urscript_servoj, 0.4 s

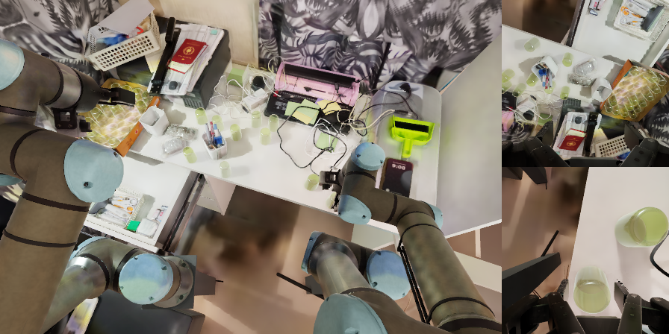R joints 70 -114 153 -129 -90 80, 260 -259 51, 0 0 -100, 99 -17 0, 60. L joints 71 -127 111 -105 -82 -14, 380 359 445, 51 -1 -86, 2 100 1, 88. Camera -38 26 937, 44 1 -90, -1 -100 -2
servoj([1.2169, -1.9905, 2.6697, -2.2507, -1.5763, 1.3989]) # right
rq_move(79) # right
servoj([1.2456, -2.2117, 1.9373, -1.8261, -1.4236, -0.2484]) # left
rq_move(0) # left

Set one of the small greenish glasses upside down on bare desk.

servoj([1.2174, -1.9791, 2.6767, -2.2675, -1.5763, 1.3997]) # right
rq_move(247) # right
